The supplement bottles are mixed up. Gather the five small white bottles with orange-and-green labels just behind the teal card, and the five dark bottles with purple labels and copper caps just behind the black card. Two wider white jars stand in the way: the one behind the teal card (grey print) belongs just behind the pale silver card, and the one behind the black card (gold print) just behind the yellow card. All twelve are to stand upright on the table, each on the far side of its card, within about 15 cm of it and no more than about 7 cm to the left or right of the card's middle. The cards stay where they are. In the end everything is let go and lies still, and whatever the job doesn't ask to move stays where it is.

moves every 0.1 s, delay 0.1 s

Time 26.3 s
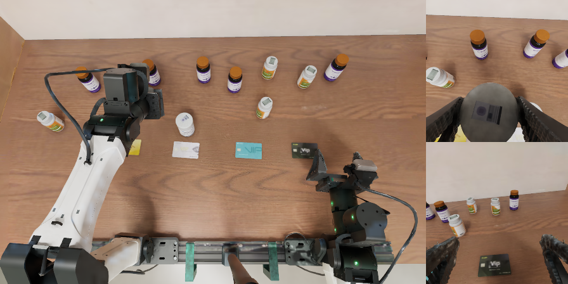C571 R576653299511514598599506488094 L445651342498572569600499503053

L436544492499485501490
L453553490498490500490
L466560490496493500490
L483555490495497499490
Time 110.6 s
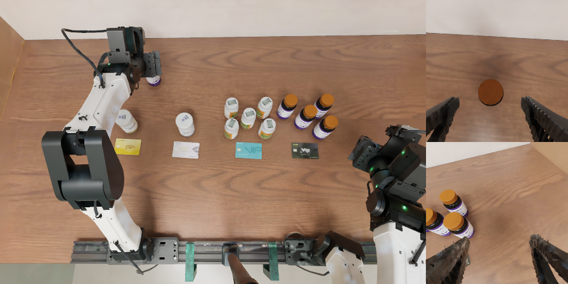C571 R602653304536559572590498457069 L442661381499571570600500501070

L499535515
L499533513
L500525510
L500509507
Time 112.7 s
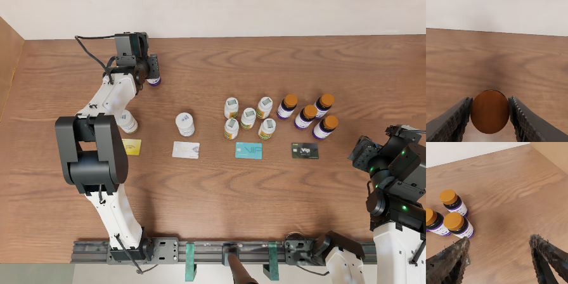C571 R602653304536559572590498457069 L441672386499572569600500502039

L501487505
L504471502500501500490
L508456499
L521442491502505500490
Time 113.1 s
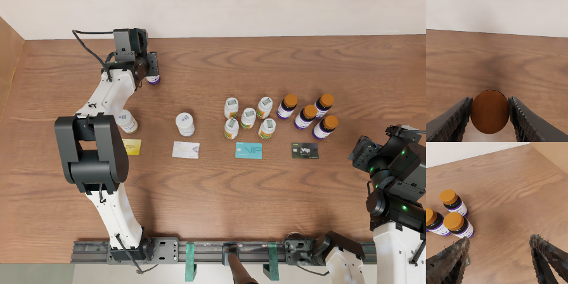C571 R602653304536559572590498457069 L441669386499575566600500502039

L535428485504508500490
L553420476507512499490
L568415472510515499490
L576428465508517499490
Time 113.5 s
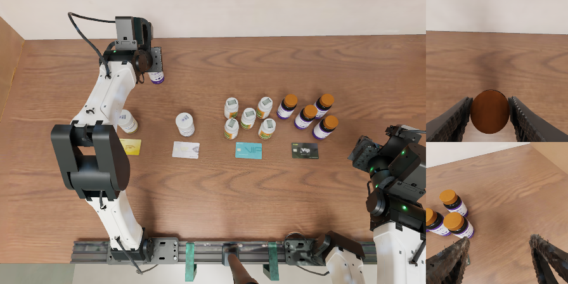C571 R602653304536559572590498457069 L454655380505576565600500493039

L578444460506518499490
L578461458504519499490
L577473454503519499490
L575484450502519499490
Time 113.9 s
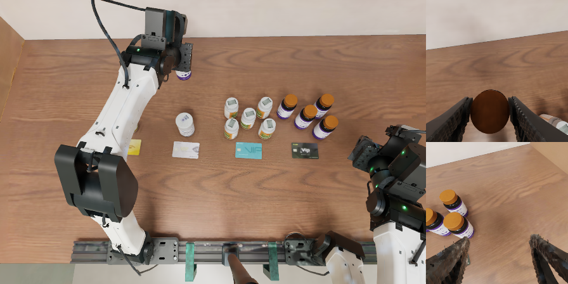C571 R602653304536559572590498457069 L480643371518573566596500474039

L574491449500519499490
L574491450501519499490
L574489451501519499490
L573488450501519499490
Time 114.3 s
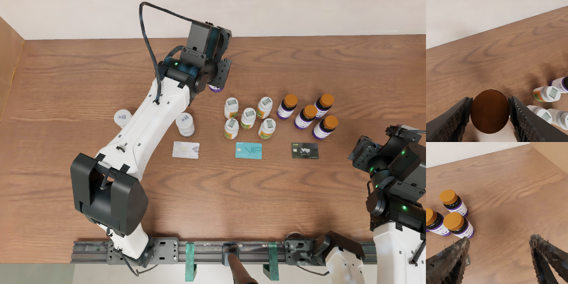C571 R602653304536559572590498457069 L507643358531574560589500454039

L572487452501518498490
L572486454502518498490
L574487457501518498490
L568495460500516499490
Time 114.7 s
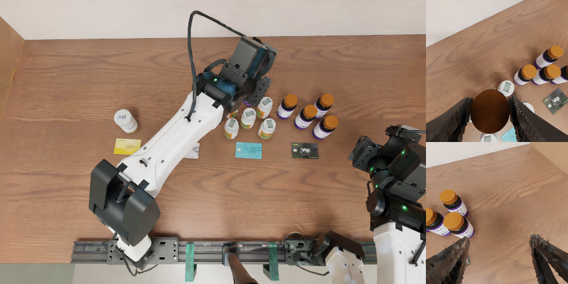C571 R602653304536559572590498457069 L532640345544572554577500436039

L561501463499514500490
L548509467499512500490
L540514471499510500490
L532529476500508499490
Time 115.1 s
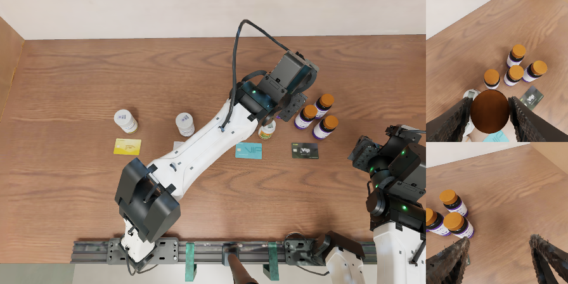C571 R602653304536559572590498457069 L550644336551573546567500426039

L528541479500507499490
L515558481498505502490
L505570483496504505490
L499563486496502505490
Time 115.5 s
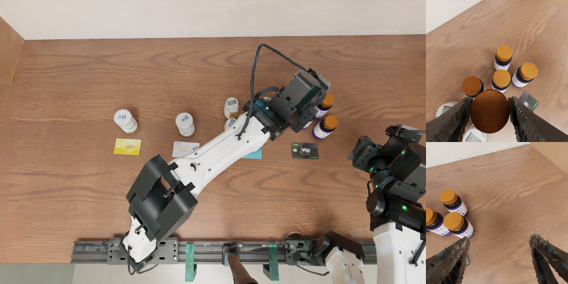C571 R602653304536559572590498457069 L558656334556569546564500423039

L498550488496502504490
L501532490497502502490
L503523491
L502516491
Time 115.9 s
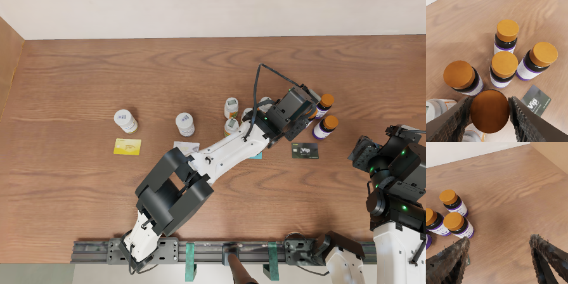C571 R602653304536559572590498457069 L558667334554571545564500423039

L501513489498502502490
L500511489498502502490
L500509489
L500509489
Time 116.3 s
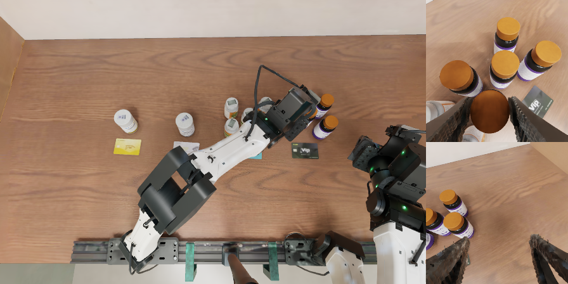C571 R602653304536559572590498457069 L558668334554571545564500423039

L500509489498502502490
L500507490
L500504493
L500502496
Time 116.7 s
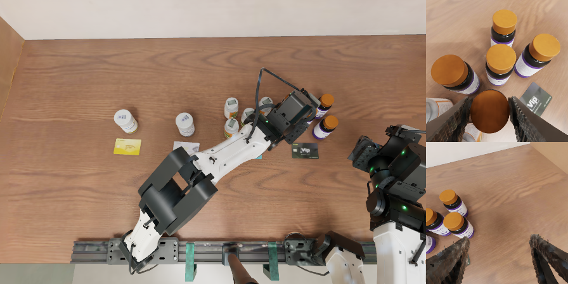C571 R602653304536559572590498457069 L558671332554573543563500422039

hold
L500498500
L500498500
L500498500
L500498500
L500498500
hold
L500498500
hold
L500498500
L500498500500500499526
L500498500500500499526
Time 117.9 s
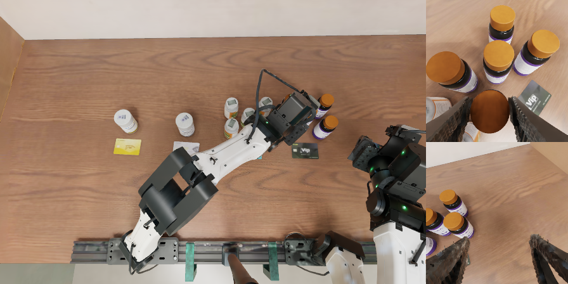C571 R602653304536559572590498457069 L558671331554573542562500422042

L500498500500500500522
hold
L500498500
hold
L499492500
L499486500
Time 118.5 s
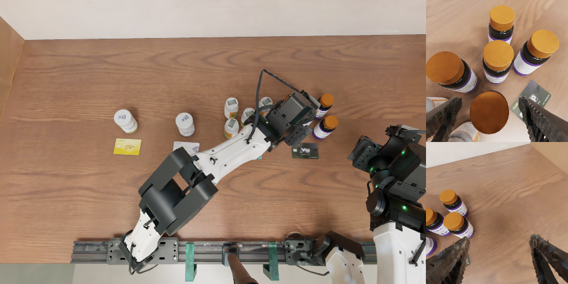C571 R602653304536559572590498457069 L558672331553573542562499422064

L494469497
L491451495502500497500
L482436488504500494514
L474432482505500494514
